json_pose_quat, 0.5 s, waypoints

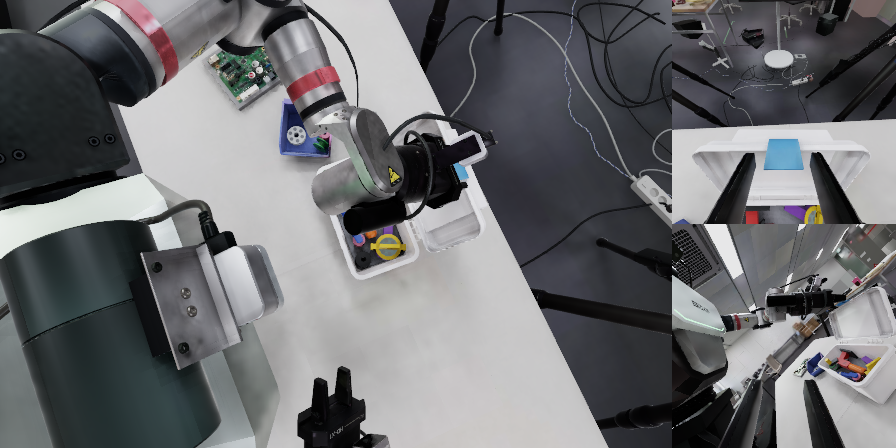R 115 -157 261, 40 88 25, 70 -11 -71, 42. L 445 79 254, 77 -5 -64, -6 -100 0, 58. Camera 182 -23 918, 6 14 -99, 91 -40 0
{"right": {"position": [0.115, -0.157, 0.261], "rotation": [0.660, -0.603, -0.098, -0.437], "gripper": 0.042}, "left": {"position": [0.445, 0.079, 0.254], "rotation": [0.012, 0.905, -0.027, 0.424], "gripper": 0.058}}

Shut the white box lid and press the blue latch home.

{"right": {"position": [0.116, -0.158, 0.262], "rotation": [0.659, -0.603, -0.099, -0.438]}, "left": {"position": [0.450, 0.079, 0.248], "rotation": [0.014, 0.907, -0.029, 0.421]}}
